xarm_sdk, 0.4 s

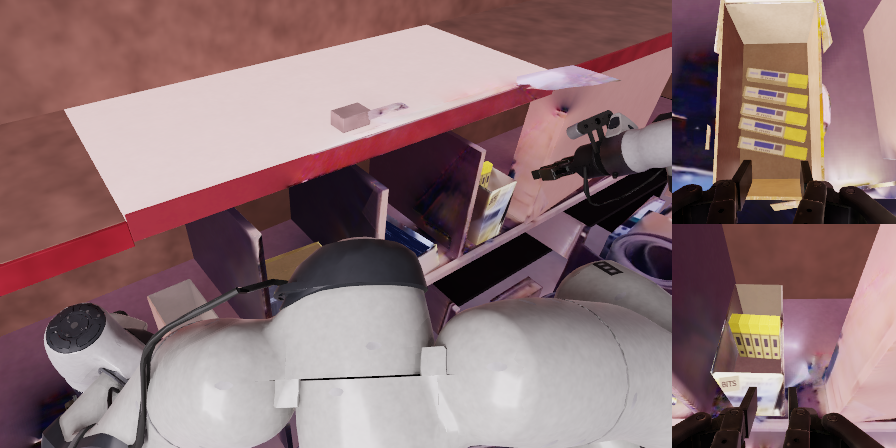R 453 -299 241, 77 -4 -64, -5 -100 0, 29. L 583 710 77, 34 -2 -94, -5 -100 0, 44. Camera -31 690 875, 62 -47 -63, -61 -80 0
right.set_servo_cartesian([453.4, -299.4, 241.1, 179.8, -50.5, -2.9])
right.set_gripper_position(283)
left.set_servo_cartesian([582.7, 709.8, 77.1, 179.8, -19.8, -2.8])
left.set_gripper_position(426)

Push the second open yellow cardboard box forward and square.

right.set_gripper_position(287)
left.set_servo_cartesian([579.3, 709.6, 103.3, 179.9, -23.7, -2.9])
left.set_gripper_position(424)
